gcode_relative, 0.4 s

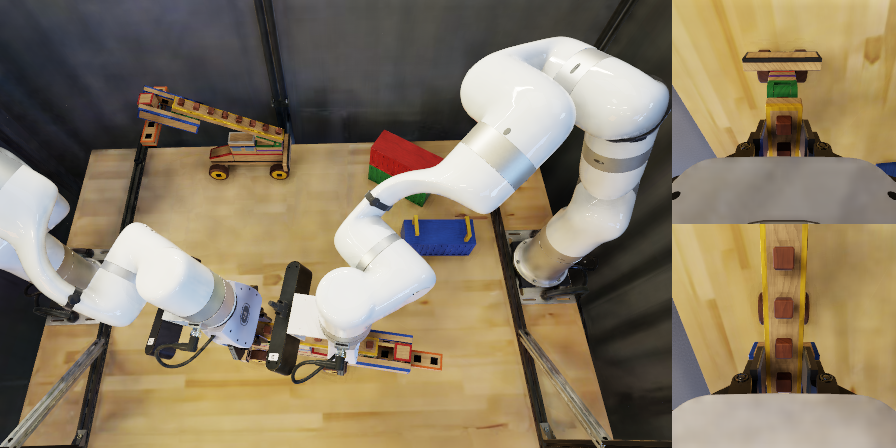R -194 -72 171, 0 0 -100, 98 -19 0, 31. L -164 88 173, -4 -26 -97, 98 -18 1, 31. Camera -350 -63 988, 44 0 -90, -4 -100 -2

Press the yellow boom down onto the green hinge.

T1 G91 G1 X-0.2 Y0.3 Z-7.1 A0.2 B0.4 C0.5 S19.3
T2 G91 G1 X-0.4 Y0.6 Z-6.8 A-0.1 B0.6 C0.3 S19.2
